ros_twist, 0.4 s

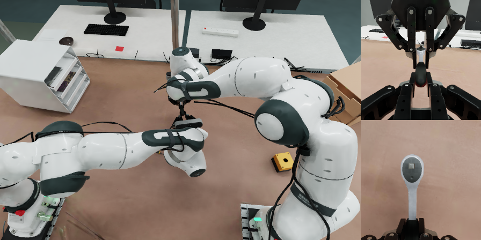R 509 -86 151, 0 -1 -100, 26 -97 1, 20. L 461 -98 146, 94 26 -21, 26 -96 0, 21. Camera -112 -145 989, 53 6 -84, 10 -100 0

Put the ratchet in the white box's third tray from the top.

right_twist: {linear: {x: -0.001, y: 0.001, z: -0.001}, angular: {x: 0.01, y: 0.01, z: 0.00}}
right_gripper: {position: 0.050}
left_twist: {linear: {x: 0.000, y: 0.001, z: -0.001}, angular: {x: 0.00, y: 0.00, z: 0.00}}
left_gripper: {position: 0.000}
